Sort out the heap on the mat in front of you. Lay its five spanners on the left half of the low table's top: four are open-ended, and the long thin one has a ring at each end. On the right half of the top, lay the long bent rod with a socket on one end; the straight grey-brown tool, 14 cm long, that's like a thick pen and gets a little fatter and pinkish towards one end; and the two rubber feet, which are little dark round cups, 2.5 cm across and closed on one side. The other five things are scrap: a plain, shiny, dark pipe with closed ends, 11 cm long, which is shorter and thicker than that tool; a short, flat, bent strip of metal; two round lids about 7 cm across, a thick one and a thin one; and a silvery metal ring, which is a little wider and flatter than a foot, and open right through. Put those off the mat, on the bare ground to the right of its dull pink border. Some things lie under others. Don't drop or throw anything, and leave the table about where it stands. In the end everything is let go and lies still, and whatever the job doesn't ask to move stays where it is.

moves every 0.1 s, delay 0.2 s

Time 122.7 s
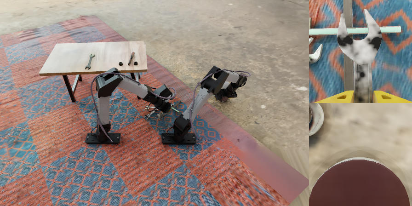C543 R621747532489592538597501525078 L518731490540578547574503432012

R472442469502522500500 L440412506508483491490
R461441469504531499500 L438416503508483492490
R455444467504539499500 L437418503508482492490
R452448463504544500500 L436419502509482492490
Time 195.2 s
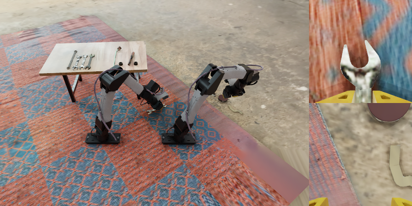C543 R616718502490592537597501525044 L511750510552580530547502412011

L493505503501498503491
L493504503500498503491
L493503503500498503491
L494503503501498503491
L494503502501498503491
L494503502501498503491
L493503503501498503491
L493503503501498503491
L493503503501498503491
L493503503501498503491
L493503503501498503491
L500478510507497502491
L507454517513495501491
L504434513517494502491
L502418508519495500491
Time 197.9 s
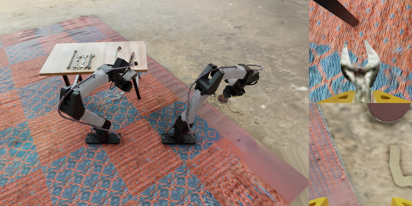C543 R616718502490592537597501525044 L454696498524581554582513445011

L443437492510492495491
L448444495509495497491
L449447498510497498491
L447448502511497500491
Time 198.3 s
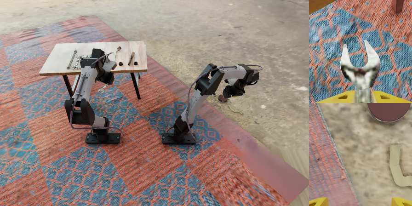C543 R616718502490592537597501525044 L429681493513580558594509466011

L444449511512497501491
L442449520513497503491
L437454531513495506491
L434456537513492508491
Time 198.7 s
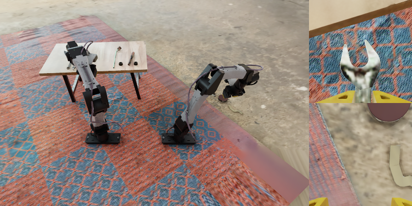C543 R616718502490592537597501525044 L408673495507581558598505481011

L437460543512490507491
L439462547511488505491
L447467552510488503491
L451469557509488503491
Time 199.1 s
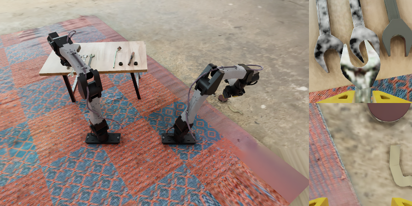C543 R616718502490592537597501525044 L382665512498578562599508493011

L457482554508490503491
L461494550506491503491
L472500538505494503491
L478498530505496504491
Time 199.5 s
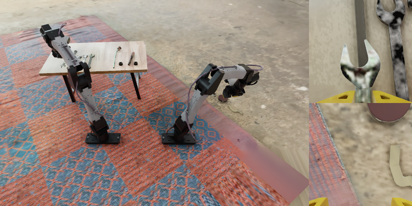C543 R616718502490592537597501525044 L364667531492578563600507504011

L487492520506498504507
L491486516507499505500
L496493508504499503500
L500501504501499501500
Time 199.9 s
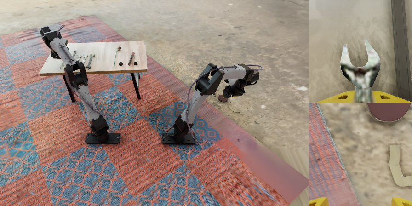C543 R616718502490592537597501525044 L358675539491579561600506507011

L505498502502501499500
L508490501505502499500
L508487501505502500500
L508488500504502500500
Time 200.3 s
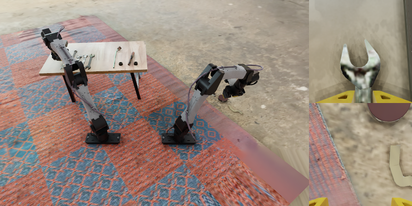C543 R616718502490592537597501525044 L356678541491580560600505507011

L508487500504502500500
L508487500504502500500
L508487500504502500500
L508487500504502500500
L508487500504502500500
L507488500504502500500
L506488500504501500500
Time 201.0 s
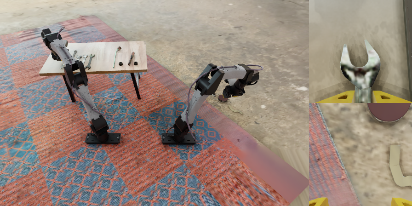C543 R616718502490592537597501525044 L357678541492579560600505507011

L505488499503501501500
L504488499503500501500
L504488499503500501500
L503488499503500501500
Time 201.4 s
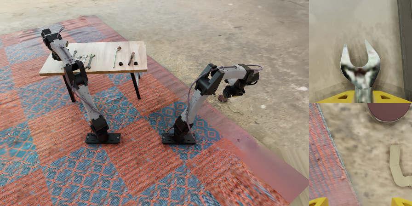C543 R616718502490592537597501525044 L357678542493579561600504506011

L503488498503500501500
L503488498503500501500
L502488498503500501500
L502488498503500501500
L502488498503500502500
L502488498503500502500
L502488498503500502500
L502488498
L502488498
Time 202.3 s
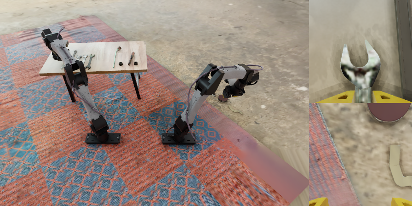C543 R616718502490592537597501525044 L358678542494579561600504506011

L502488498
L502488498
L502488498
L502488498502500501515
L502488498502500501515
L501487499503500502509
L500487500504500503500
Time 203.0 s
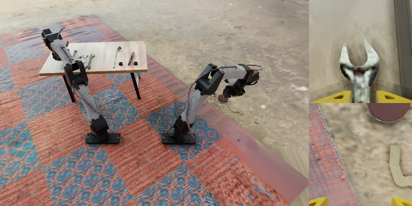C543 R616718502490592537597501525044 L358678541494579561600503506024

L500488500503500503500
L500488499503500502500
L500487499503500502500
L500487499503500502500
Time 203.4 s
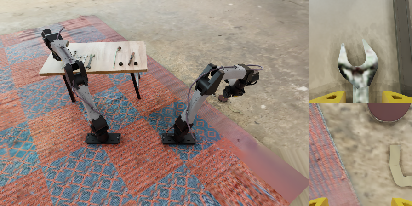C543 R616718502490592537597501525044 L358678542494579561600503506025

L503475484504498503500
L506462470505497503500
L519449453505497503521
L528440444507498504521
L533448441506499505510
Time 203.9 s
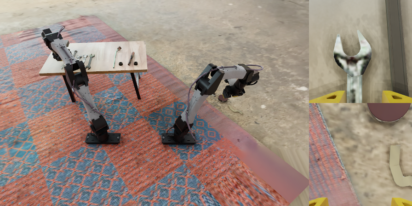C543 R616718502490592537597501525044 L362674536495580560600501507035

L535462442504500505500
L526479455502500504500
L517488467501500503500
L506497488500501502500
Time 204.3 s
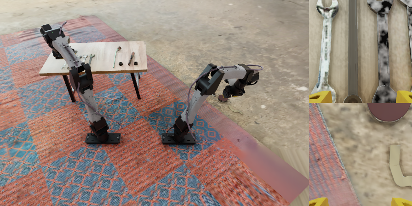C543 R616718502490592537597501525044 L374661518493577563600503508045

L501503503500503502500
L499501505501503502500
L498499504501502503500
L498497502501501502500
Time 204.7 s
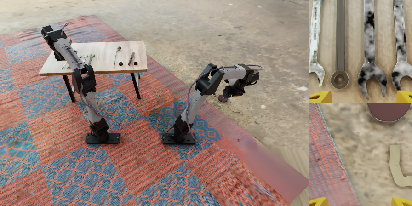C543 R616718502490592537597501525044 L376662515493578562600503507045

L498496502
L497496501
L497496501
L497496501
L497496501
L497496501
L497496501
L497496501
L497495501
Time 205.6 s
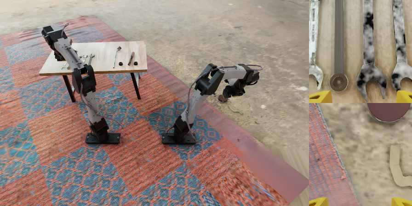C543 R616718502490592537597501525044 L376663516494578562600503506045

L498496500
L498496500
L499497500
L499497500
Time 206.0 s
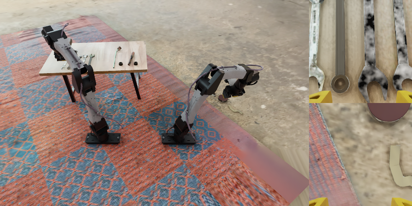C543 R616718502490592537597501525044 L375662516493578562600504506045

L499497500
L499497500
L499497500
L499497500
L499497499
L499497499
L499497499
L499498499
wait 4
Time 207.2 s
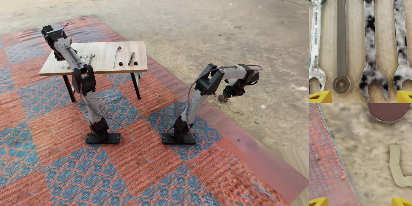C543 R616718502490592537597501525044 L375662516493577563600504506045

hold
hold
hold
hold
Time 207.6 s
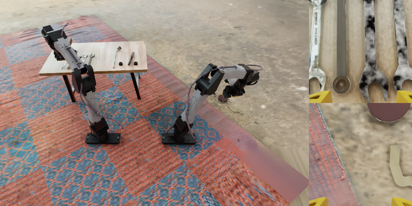C543 R616718502490592537597501525044 L375662516493577563600504506045

hold
hold
hold
hold
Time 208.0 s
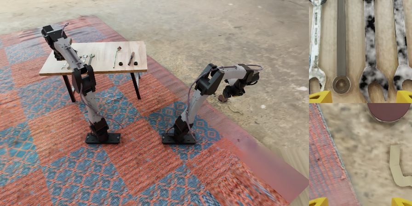C543 R616719502490592537597501525044 L375662516493577563600504506045

hold
hold
hold
hold
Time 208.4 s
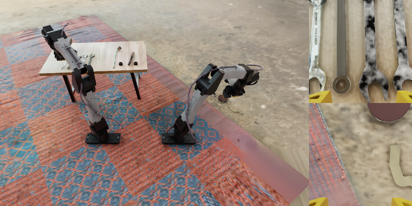C543 R616719502490592537597501525044 L375662516493577563600504506045

done
